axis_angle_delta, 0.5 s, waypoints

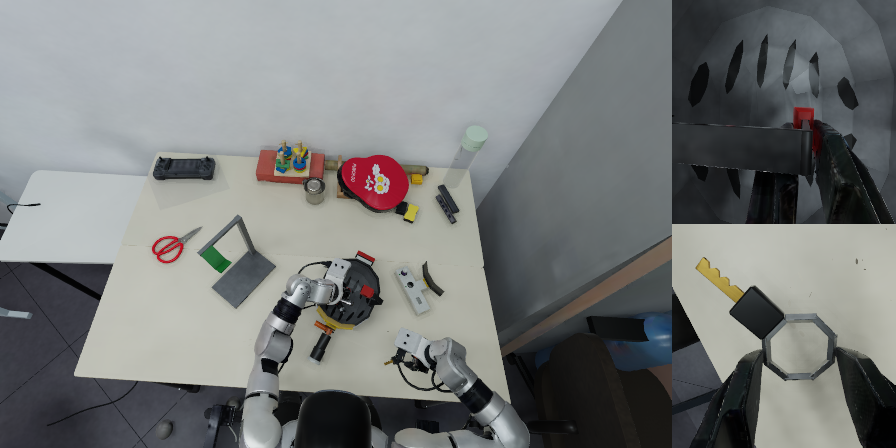R 218 -183 84, 9 33 -94, 93 -37 -4, 43. L 378 -4 87, 33 -41 -85, -36 -89 29, 11. Camera 46 19 1061, 49 2 -87, 7 -100 2

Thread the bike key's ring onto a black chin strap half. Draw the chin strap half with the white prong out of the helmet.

right position: 4.3 3.5 6.6; rotation: 0.93 -0.29 0.22 14.9; gripper: 3.2
left position: -0.2 0.5 1.9; rotation: -0.90 0.33 0.27 15.1; gripper: 0.0
